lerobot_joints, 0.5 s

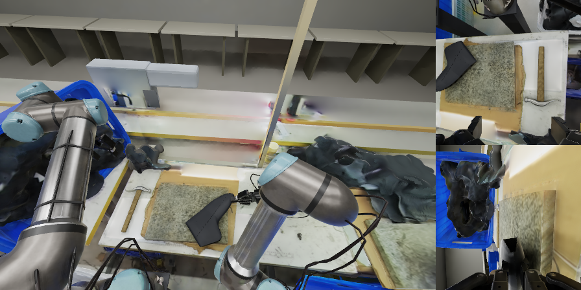R joints 55 -62 120 -76 -42 105, 412 -114 74, -10 97 -22, 2 -22 -98, 17. L joints 108 -93 86 -77 -108 19, 399 417 390, 0 -33 -95, 0 95 -33, 87. Camera -47 -42 986, 68 3 -73, 6 -100 2
{"right_j1.pos": 55.1, "right_j2.pos": -61.9, "right_j3.pos": 119.7, "right_j4.pos": -76.4, "right_j5.pos": -42.4, "right_j6.pos": 104.6, "right_grip.pos": 20, "left_j1.pos": 108.3, "left_j2.pos": -92.9, "left_j3.pos": 86.0, "left_j4.pos": -76.6, "left_j5.pos": -108.0, "left_j6.pos": 19.4, "left_grip.pos": 99}

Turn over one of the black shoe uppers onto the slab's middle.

{"right_j1.pos": 50.7, "right_j2.pos": -65.7, "right_j3.pos": 126.6, "right_j4.pos": -81.8, "right_j5.pos": -40.0, "right_j6.pos": 106.9, "right_grip.pos": 0, "left_j1.pos": 108.3, "left_j2.pos": -92.9, "left_j3.pos": 86.0, "left_j4.pos": -76.6, "left_j5.pos": -108.0, "left_j6.pos": 19.4, "left_grip.pos": 100}
